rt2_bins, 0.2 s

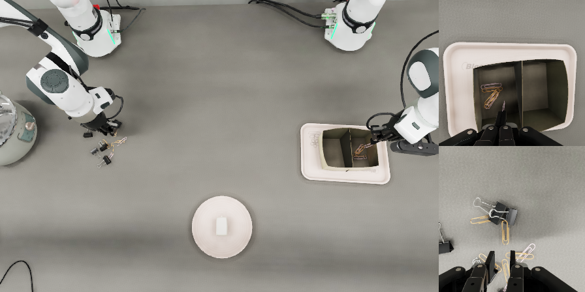R 426 -416 52, 0 0 -100, 11 99 0, 24. L 502 499 140, 0 -21 -98, -5 -98 21, 1. Camera 835 42 1035, -34 -4 -94, -1 100 -4

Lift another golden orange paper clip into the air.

0 128 129 128 129 131 127 188 129 129 127 128 128 128 254
